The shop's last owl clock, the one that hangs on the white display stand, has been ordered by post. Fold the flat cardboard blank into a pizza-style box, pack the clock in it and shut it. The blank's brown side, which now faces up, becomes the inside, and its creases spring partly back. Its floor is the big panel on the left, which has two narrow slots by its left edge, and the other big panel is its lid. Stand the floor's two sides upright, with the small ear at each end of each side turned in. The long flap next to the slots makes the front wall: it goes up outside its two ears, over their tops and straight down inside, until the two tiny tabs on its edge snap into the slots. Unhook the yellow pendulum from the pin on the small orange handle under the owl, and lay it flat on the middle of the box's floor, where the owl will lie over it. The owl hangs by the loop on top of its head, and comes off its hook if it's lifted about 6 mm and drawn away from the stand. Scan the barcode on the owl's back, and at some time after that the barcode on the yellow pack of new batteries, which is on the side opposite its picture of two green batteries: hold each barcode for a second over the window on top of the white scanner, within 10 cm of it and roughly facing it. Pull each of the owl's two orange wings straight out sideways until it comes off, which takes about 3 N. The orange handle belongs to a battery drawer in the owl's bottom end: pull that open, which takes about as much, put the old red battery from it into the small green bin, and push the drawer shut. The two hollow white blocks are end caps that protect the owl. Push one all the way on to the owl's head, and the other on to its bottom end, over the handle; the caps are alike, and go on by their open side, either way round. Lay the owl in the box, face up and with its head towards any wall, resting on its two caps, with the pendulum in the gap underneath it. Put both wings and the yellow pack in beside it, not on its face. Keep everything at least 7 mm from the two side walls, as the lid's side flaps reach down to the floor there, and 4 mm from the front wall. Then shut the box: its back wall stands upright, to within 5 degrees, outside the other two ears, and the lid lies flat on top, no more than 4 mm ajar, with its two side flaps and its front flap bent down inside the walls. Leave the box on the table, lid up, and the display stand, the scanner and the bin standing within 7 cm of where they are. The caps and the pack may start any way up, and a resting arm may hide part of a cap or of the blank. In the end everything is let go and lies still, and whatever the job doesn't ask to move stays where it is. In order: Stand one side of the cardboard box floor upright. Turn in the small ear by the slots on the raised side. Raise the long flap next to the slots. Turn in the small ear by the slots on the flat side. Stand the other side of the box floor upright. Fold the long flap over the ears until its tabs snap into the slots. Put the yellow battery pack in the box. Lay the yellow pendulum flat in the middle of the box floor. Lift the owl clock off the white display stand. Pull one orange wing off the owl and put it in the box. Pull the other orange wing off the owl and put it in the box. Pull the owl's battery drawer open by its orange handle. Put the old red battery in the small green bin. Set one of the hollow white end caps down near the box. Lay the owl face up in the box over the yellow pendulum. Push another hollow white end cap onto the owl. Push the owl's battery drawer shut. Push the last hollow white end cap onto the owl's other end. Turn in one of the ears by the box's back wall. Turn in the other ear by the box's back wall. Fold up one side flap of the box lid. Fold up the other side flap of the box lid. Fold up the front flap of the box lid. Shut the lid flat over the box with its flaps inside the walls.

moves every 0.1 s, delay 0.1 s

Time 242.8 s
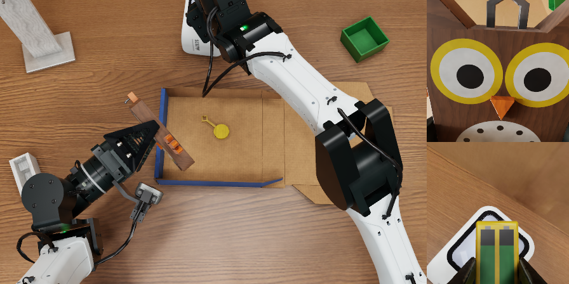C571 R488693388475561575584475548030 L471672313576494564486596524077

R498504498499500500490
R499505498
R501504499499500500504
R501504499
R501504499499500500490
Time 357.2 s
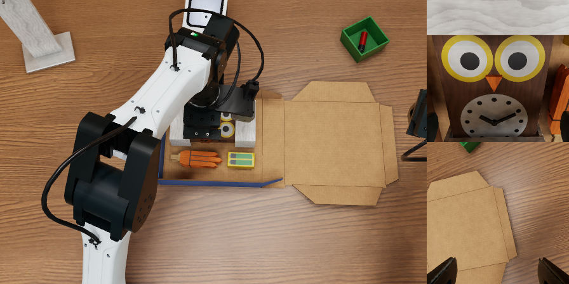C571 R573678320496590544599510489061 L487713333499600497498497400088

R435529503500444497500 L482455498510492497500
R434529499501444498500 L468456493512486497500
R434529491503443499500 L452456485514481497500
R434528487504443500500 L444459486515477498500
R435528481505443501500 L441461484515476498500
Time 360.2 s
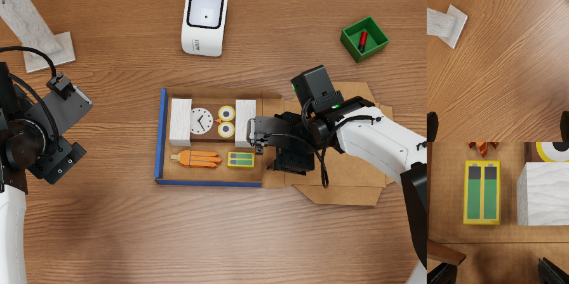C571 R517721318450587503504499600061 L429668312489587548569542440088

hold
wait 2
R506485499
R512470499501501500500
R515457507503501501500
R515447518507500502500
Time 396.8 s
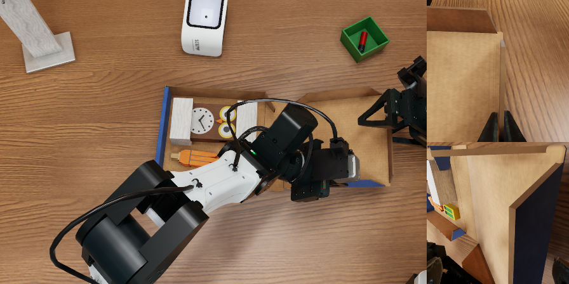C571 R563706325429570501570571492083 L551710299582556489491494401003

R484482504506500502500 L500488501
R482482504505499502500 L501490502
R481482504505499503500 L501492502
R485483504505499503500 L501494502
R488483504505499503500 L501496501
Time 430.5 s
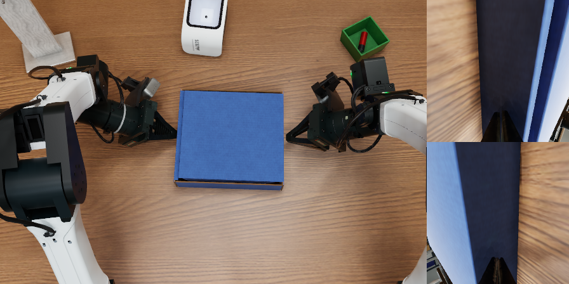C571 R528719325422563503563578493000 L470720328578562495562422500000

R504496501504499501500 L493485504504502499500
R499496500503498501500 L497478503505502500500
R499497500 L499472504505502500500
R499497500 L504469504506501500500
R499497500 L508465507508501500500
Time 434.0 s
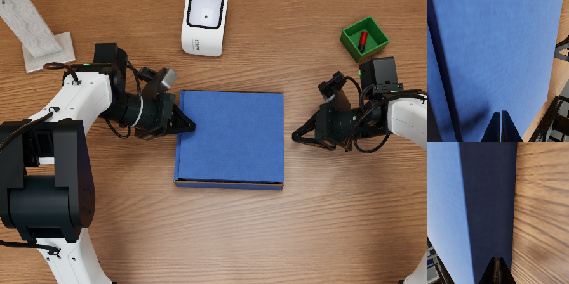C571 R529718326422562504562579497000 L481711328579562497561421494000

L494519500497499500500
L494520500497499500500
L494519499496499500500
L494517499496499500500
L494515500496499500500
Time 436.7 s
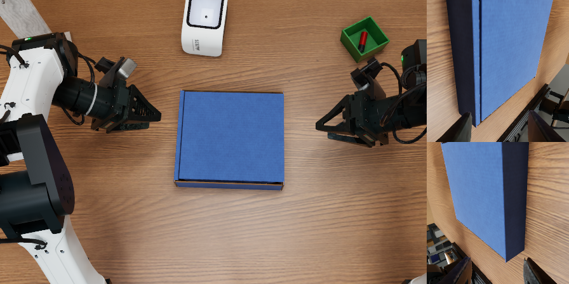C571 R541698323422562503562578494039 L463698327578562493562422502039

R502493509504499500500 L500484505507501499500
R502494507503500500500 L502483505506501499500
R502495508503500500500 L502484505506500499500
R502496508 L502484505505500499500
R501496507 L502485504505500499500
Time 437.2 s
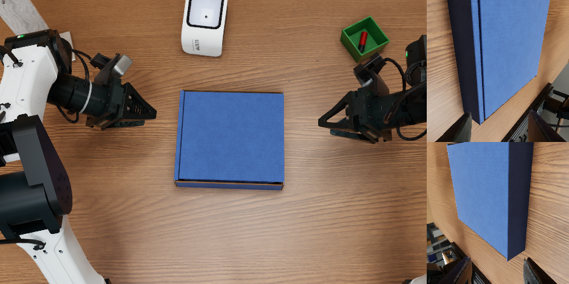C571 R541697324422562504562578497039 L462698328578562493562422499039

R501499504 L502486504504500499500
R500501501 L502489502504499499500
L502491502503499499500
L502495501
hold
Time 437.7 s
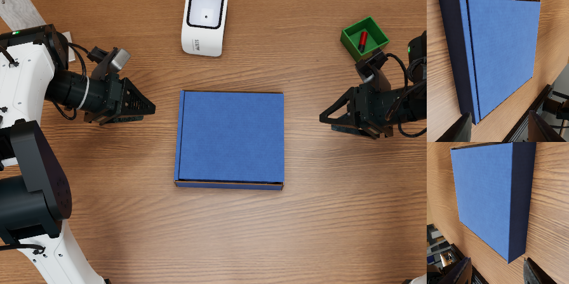C571 R541696325422562505562578498039 L463694329578562496562421495039

L501503499
L500503499
L500503498
L500502498
L501503498
L501502498
L500502498
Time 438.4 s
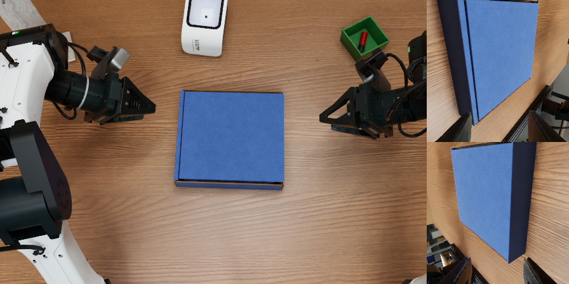C571 R541696325422562505562578498039 L463694329579562496562421496039

hold
hold
hold
hold
hold
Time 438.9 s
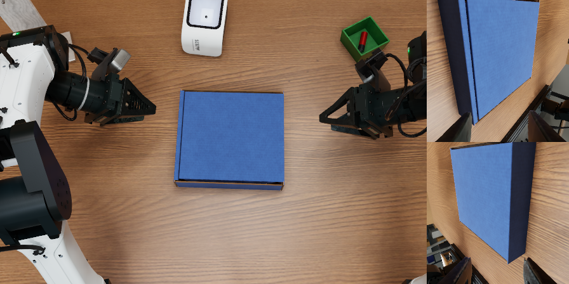C571 R541696325422562505562578497039 L463694328579562496561421497039

hold
hold
hold
hold
hold
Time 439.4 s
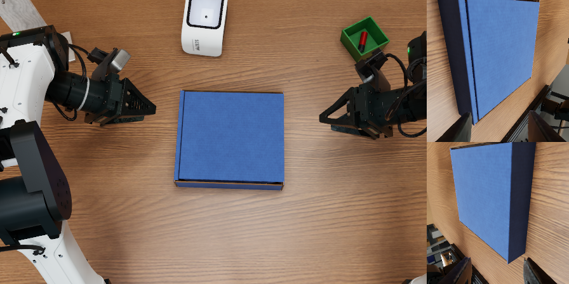C571 R541696325422562504562578497039 L463694328579562496561421497039

hold
hold
hold
hold
hold
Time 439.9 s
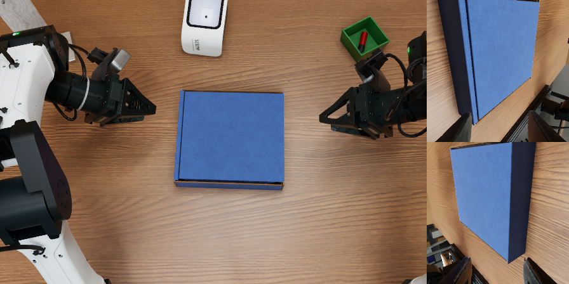C571 R541696325422562504562578497039 L463694328579562496561421497039

done
